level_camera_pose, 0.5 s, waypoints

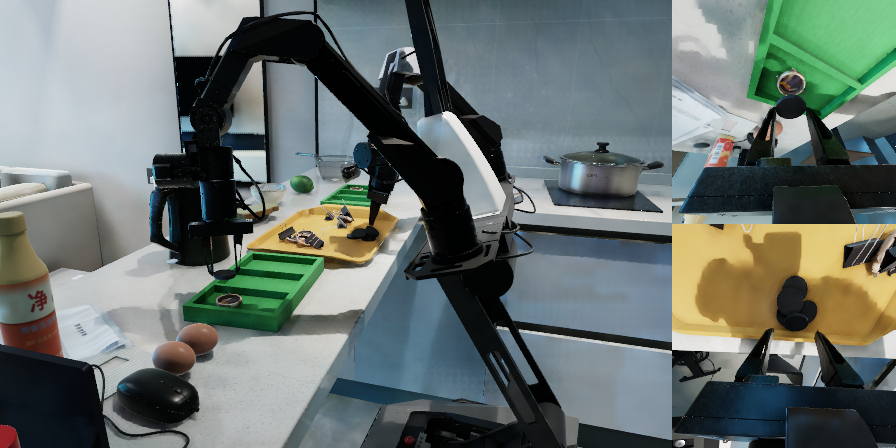R 96 322 1172, -18 97 18, 23 -14 96, 53. L -190 308 780, 4 99 -17, 98 -1 20, 37. Camera 389, 0 28 96, 100 0 0
R524581543482597518523486596053 L453577445504599483598499520037

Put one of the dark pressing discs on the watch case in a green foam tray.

R524589545483597518522486597052 L454586445507599488598495520026
